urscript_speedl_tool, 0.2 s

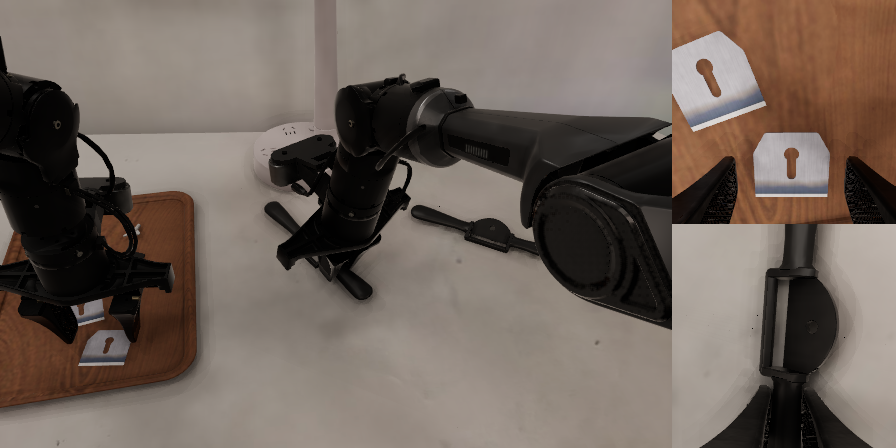R -1 454 474, -16 97 18, 79 2 62, 16. L -231 436 367, 0 100 4, 100 0 3, 55. Camera 468, 0 64 77, 100 0 0

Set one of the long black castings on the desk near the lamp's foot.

speedl(in_tool([0.002, 0.001, 0.004, 0.00, 0.02, 0.01]), a=5) # right
rq_move(157) # right
speedl(in_tool([0.000, 0.000, 0.000, 0.00, 0.00, 0.00]), a=5) # left
rq_move(117) # left
